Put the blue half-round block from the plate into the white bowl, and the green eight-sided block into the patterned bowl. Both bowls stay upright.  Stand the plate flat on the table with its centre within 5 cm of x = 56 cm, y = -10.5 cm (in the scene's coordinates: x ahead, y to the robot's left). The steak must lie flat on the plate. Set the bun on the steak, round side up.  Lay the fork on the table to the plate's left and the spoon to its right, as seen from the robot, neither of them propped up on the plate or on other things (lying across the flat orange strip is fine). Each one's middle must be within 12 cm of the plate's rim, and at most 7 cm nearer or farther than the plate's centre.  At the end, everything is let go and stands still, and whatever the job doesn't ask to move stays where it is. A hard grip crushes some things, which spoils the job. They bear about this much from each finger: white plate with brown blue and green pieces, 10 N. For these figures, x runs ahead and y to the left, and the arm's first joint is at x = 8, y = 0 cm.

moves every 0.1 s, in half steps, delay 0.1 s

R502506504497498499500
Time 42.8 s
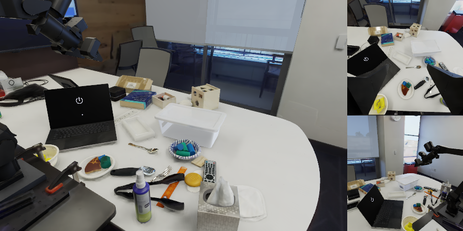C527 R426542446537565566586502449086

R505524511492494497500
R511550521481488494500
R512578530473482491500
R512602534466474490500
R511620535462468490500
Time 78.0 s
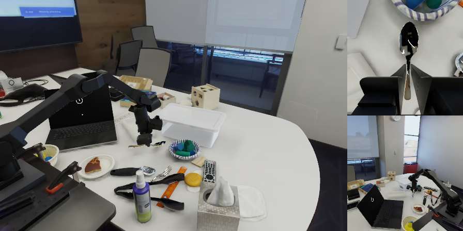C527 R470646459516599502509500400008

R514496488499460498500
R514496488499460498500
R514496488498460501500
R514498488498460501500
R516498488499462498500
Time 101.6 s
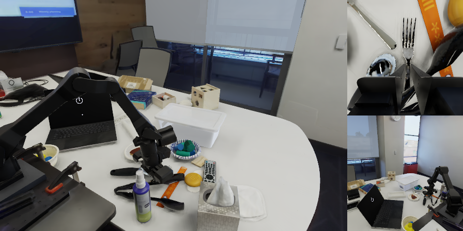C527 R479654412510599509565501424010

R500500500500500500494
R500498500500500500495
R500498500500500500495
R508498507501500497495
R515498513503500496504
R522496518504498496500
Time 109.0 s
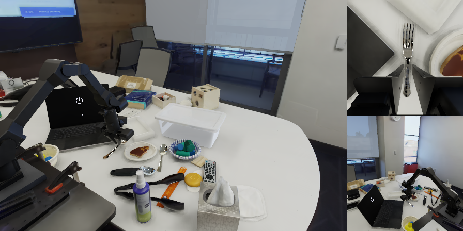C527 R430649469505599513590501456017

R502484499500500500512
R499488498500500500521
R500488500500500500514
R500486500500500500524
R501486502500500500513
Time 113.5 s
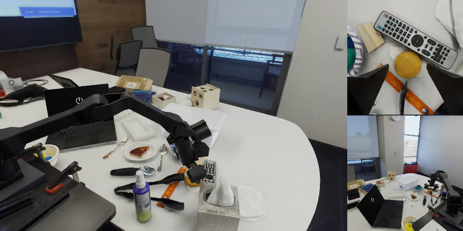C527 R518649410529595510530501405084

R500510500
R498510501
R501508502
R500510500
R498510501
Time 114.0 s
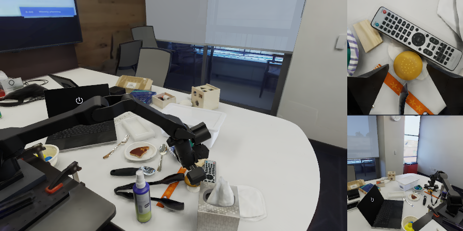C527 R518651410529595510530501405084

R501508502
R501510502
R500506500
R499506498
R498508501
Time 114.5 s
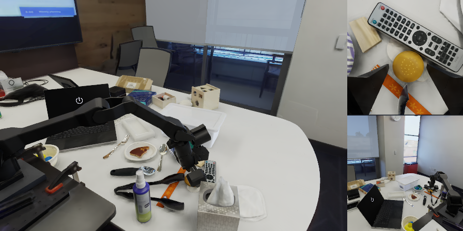C527 R518652410529595510530501405084

R498506501
hold
hold
hold
R498502501500500500495
R500500500500500500495
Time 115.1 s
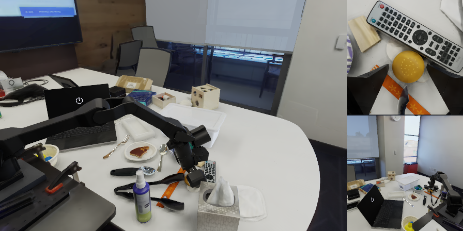C527 R518653410529595510530501405084

R499500503500500500492
R503498501499500498492
R502498499500500500492
R499502498500500500492
R502496508500500500495
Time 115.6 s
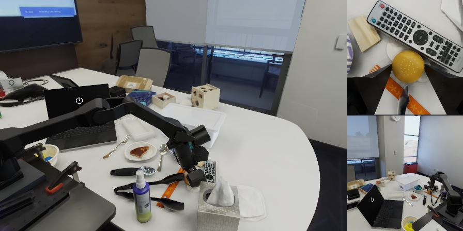C527 R518653410529595510530501405071

R504490516500500500495
R504484518500500500495
R505476515500500500506
R504474507
R501472502
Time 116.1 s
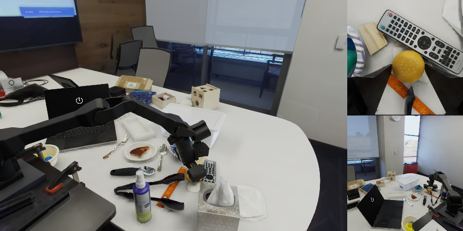C527 R519650414529595510530501405070

R498474501
R499472498
R500470500
R500470500
R500472500
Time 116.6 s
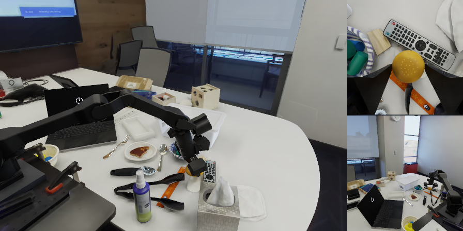C527 R519643414529595510530501405070

R500472500
R501470502
R499470498
R502480499
R500494500
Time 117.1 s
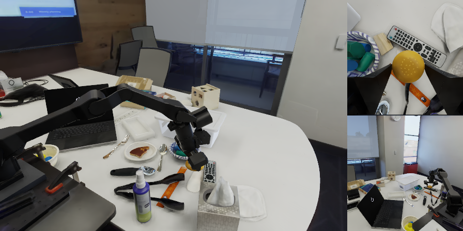C527 R519636414529595510530501405070

hold
hold
R495502507
R479502535
R452508569
R428510598501500502500
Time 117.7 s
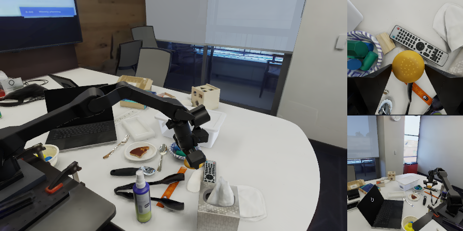C527 R516636418529595510530501405070

R404512613
R385514615
R367512611501502502500
R357512598
R357512580
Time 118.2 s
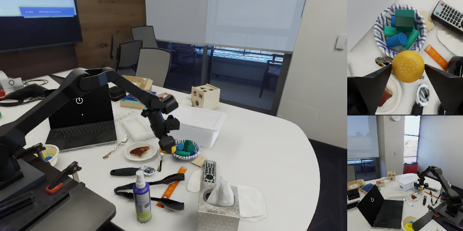C527 R489639445528596509530501405070

R368510559
R385508539
R412504526
R446502513
R480500505
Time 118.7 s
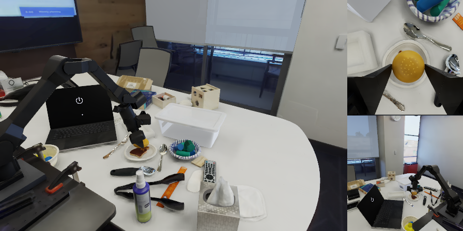C527 R459640457529595509529500404070

hold
hold
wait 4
R500508500
R502516499
R500524500
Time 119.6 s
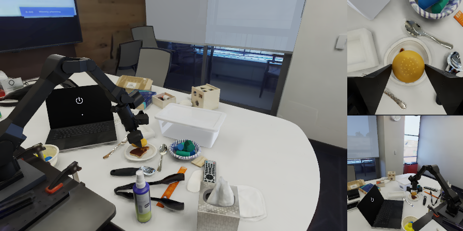C527 R459641457529595509529500404070

R500530500
R500528500
R501524502
R499518498
R499516498
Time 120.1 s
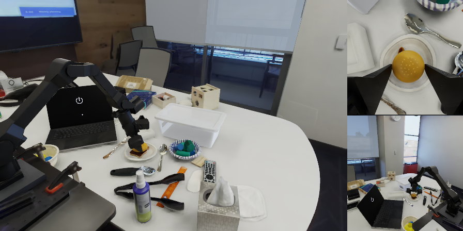C527 R460647457529595509529500404070

R499518498
R500516500
R498514501
R499506498502500499514
R500502500502500499512
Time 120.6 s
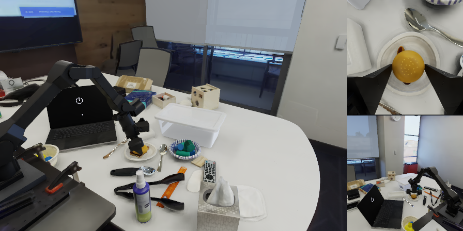C527 R460650457529595509529501404074

R499502498500500500507
hold
R497494499
R500482500
R499478498
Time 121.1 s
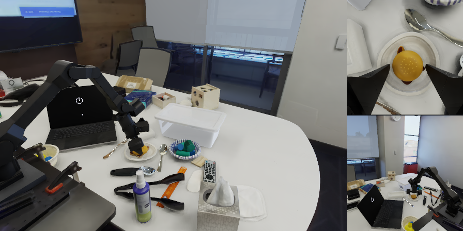C527 R460649457529595510529501404079

R499476498
R499476498
R499476498
R499484498
R498494501
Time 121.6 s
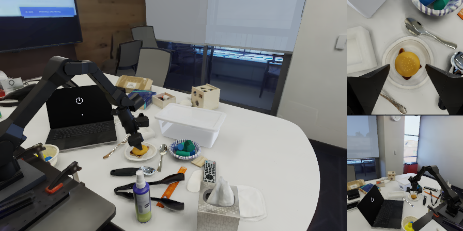C527 R460642457530595510529501404079

hold
hold
R499494498500498500500
R496474491503492496500
R493448486506482495500
R489424479509474491500
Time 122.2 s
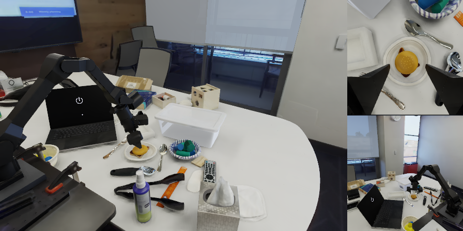C527 R459637455531594513534502406080

R483412470512468487500
R477406462512466483500
R469410455511464481500
R465418453510464479500
R463432453508468480500
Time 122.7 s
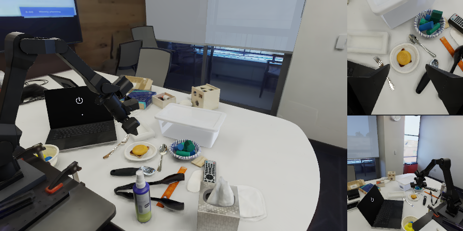C527 R453615446536588532561505421080

R465448457506472481500
R472462467505478484500
R481478480504486489500
R494490492502496495500
hold
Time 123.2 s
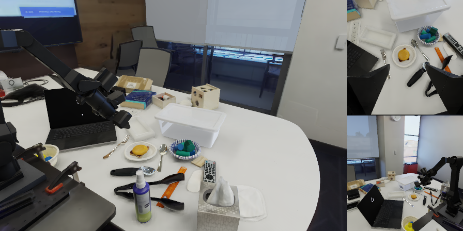C527 R447606439539582542573500432080

hold
hold
hold
hold
hold
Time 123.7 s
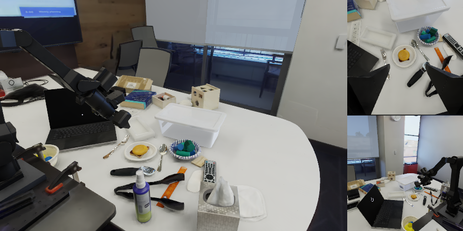C527 R447606439539582542573500432080

hold
hold
hold
hold
hold
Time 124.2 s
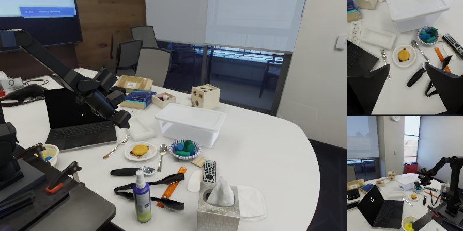C527 R447606439539582542573500432080

hold
hold
hold
hold
hold
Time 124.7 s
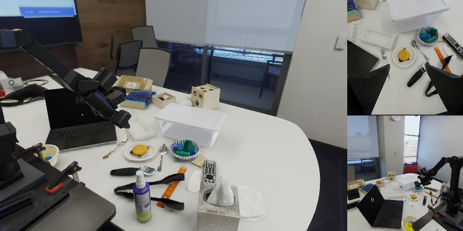C527 R447606439539582542573500432080

done
